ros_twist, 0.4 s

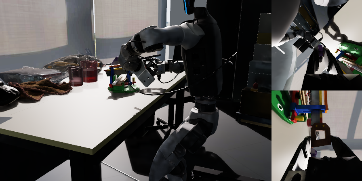R 298 -103 99, 96 26 0, 0 -1 100, 52. L 186 75 107, -13 -91 -38, 68 20 -71, 11. Camera -254 1065 312, 44 -86 -26, -89 -46 0

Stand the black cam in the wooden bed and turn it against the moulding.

right_twist: {linear: {x: 0.000, y: 0.000, z: 0.000}, angular: {x: 0.00, y: 0.00, z: 0.00}}
right_gripper: {position: 0.012}
left_twist: {linear: {x: 0.025, y: -0.007, z: 0.027}, angular: {x: -0.68, y: 0.61, z: 0.49}}
left_gripper: {position: 0.000}
